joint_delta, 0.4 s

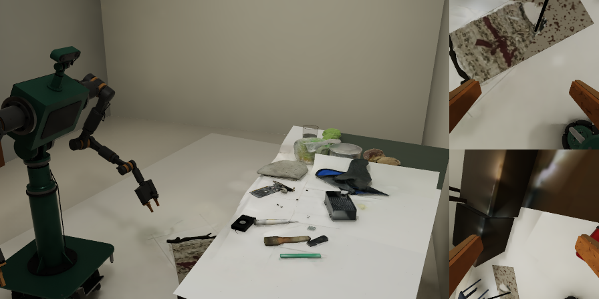R joints 97 -30 94 103 38 -51 -86, 442 -774 -57, 51 -18 -84, -85 -28 -45, 72. L joints -85 -90 105 -103 18 46 -21, 402 414 -373, 45 -1 -89, 2 -100 2, 72. Base. Head 0 27. Camera 1478 -1660 820, -28 90 -34, 95 30 0

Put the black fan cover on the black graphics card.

R429683574586645501723500 B500500500
